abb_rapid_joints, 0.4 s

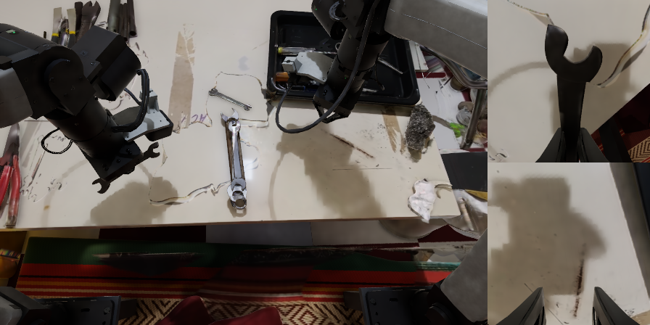R joints 22 116 98 -72 0 -39, 360 -180 99, -1 -1 -100, 87 -50 0, 34. L joints -27 93 70 -67 0 25, 251 197 104, -1 1 -100, -78 -62 1, 11. Camera 59 2 557, 39 -2 -92, -3 -100 1
T_ROB_R: MoveAbsJ [21.5,116.4,98.1,-72.1,0.1,-38.7], vmax, fine, tool0;
T_ROB_R: g_MoveTo 34.4;
T_ROB_L: MoveAbsJ [-26.5,93.0,69.7,-67.4,-0.2,25.0], vmax, fine, tool0;
T_ROB_L: g_MoveTo 11.0;

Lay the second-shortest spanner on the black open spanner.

T_ROB_R: g_MoveTo 33.3;
T_ROB_L: MoveAbsJ [-35.9,103.4,83.0,-69.4,0.0,-0.2], vmax, fine, tool0;
T_ROB_L: g_MoveTo 0.5;
